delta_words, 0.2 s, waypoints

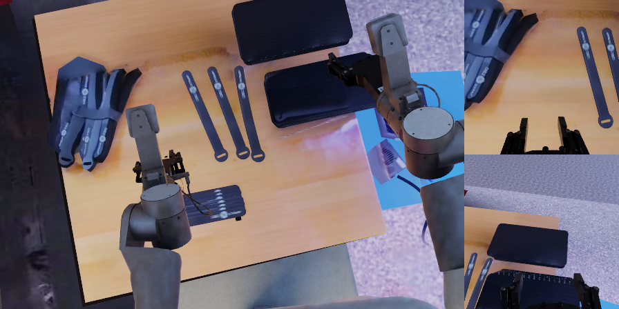R 207 992 371, -26 62 74, 94 -1 34, 70. L -136 1134 214, -11 85 51, 97 -1 23, 41. Camera 1205, 0 98 19, 100 0 0

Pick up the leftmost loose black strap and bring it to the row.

L right 21 down 7 away 21 tipnear 3 ccw 2 tipright 2 close 1
